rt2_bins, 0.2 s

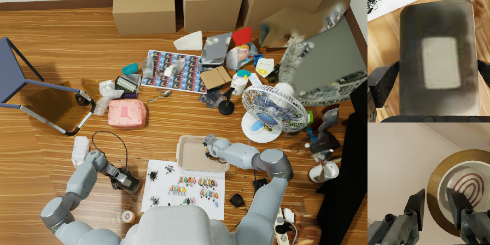R 511 -203 47, 23 10 -97, 46 -89 1, 29. L 361 299 45, -20 -36 -91, -86 51 -1, 90. Camera 41 -17 1574, 41 -2 -91, -6 -100 0

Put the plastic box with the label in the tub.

0 128 128 128 128 128 128 180 129 127 129 127 127 128 130
